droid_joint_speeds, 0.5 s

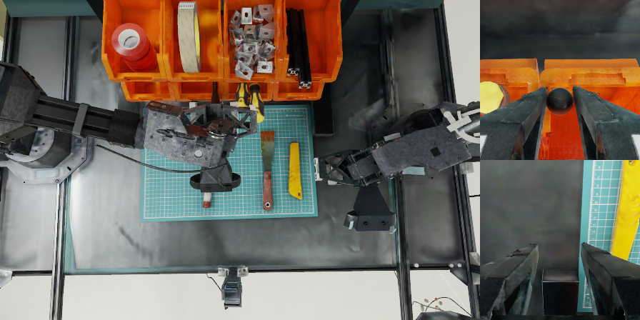R joints 23 -16 39 -1 68 -67, -92 -242 126, 3 -1 -100, -1 100 -1, 34. L joints -12 19 -10 34 91 74, 33 33 195, 57 3 -82, -3 100 1, 19. Camera -179 0 798, 17 -3 -99, -1 -100 3

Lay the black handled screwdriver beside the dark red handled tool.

[0.00, 0.00, 0.00, 0.00, 0.00, 0.00, 0.44, -0.44, 0.37, -0.64, -0.08, 0.47, -0.22, 1.00]
